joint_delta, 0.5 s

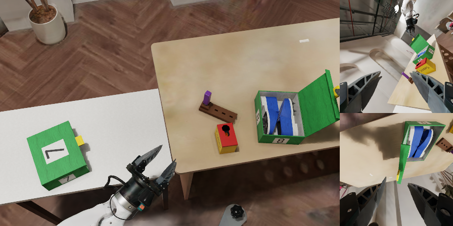R joints 7 4 -9 -88 -80 -46 4, 479 -538 250, 66 -2 -75, 17 98 12, 52. L joints 60 -34 -3 -98 18 -24 45, 383 24 169, 59 -78 21, -39 -51 -77, 71. Camera 41 62 1051, 48 -6 -88, -13 -99 0

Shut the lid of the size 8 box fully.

R482439478437484538612492 L500500500500500500500501
